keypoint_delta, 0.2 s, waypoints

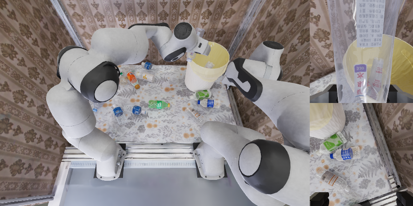R 435 643 443, 1 100 -2, 94 -2 -34, 78. L 206 560 673, 37 76 53, 85 -5 -53, 49. Camera 952, -2 87 49, 100 3 0

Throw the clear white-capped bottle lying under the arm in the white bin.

R500500500501500500501500500 L597509518501491513512490507
